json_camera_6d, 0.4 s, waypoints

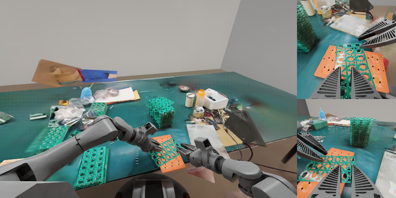R 185 277 693, -42 6 90, 86 -27 42, 31. L 64 284 711, 59 49 64, 43 48 -76, 30. Base. Camera 654, 0 -86 -50
{"right": {"position": [0.185, 0.277, 0.693], "rotation": [-0.275, -0.959, -0.060, 0.863, -0.274, 0.424], "gripper": 0.031}, "left": {"position": [0.064, 0.284, 0.711], "rotation": [0.679, -0.731, -0.074, 0.433, 0.480, -0.763], "gripper": 0.030}, "base": [0.000, 0.000, 0.000]}

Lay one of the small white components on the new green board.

{"right": {"position": [0.249, 0.254, 0.706], "rotation": [-0.304, -0.951, -0.051, 0.830, -0.291, 0.475], "gripper": 0.048}, "left": {"position": [0.019, 0.275, 0.718], "rotation": [0.846, -0.533, -0.018, 0.317, 0.529, -0.787], "gripper": 0.025}, "base": [0.000, 0.000, 0.000]}
